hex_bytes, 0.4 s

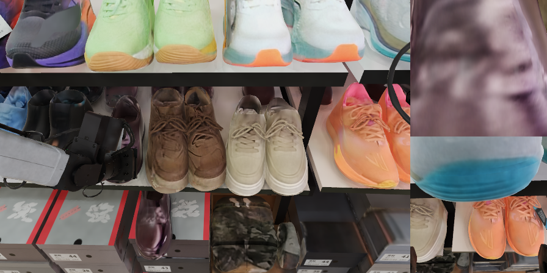R 345 245 339, 2 56 83, 100 1 -3, 98. L -218 511 464, -4 69 72, 100 4 2, 63. Camera 546, -1 68 73, 100 2 0

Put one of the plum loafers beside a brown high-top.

8008008008008008000006EE7DF88482D6E6828C37
